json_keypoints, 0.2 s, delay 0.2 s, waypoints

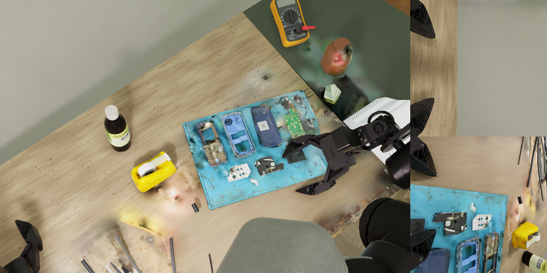R 237 -341 7, 40 63 -67, 89 -44 11, 85. L 588 245 88, 95 -11 -30, -11 -99 0, 92. Camera 132 57 975, 31 -30 -90, -70 -71 0
{"right": {"points": [189.6, -416.6, 87.1, 190.6, -317.9, 0.8, 284.2, -364.7, 12.7]}, "left": {"points": [473.9, 257.8, 123.2, 581.3, 188.9, 87.5, 594.3, 300.6, 87.9]}}

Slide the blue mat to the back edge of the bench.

{"right": {"points": [200.6, -422.0, 85.0, 202.4, -323.5, -1.1, 295.1, -370.3, 10.7]}}
